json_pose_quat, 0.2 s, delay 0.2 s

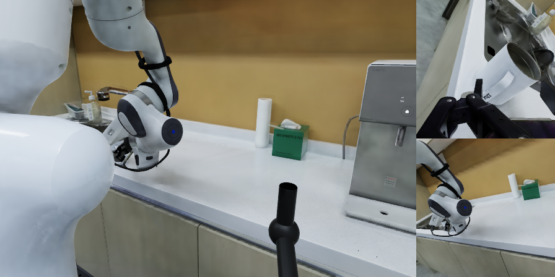R 470 408 100, 22 91 -35, 82 3 57, 67. Camera -111 -353 410, 79 53 -30, 56 -83 0
{"arm": {"position": [0.470, 0.408, 0.100], "rotation": [0.190, -0.444, -0.690, -0.539], "gripper": 0.067}}

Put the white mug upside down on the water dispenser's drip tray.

{"arm": {"position": [0.474, 0.404, 0.076], "rotation": [0.337, -0.561, -0.407, -0.637]}}
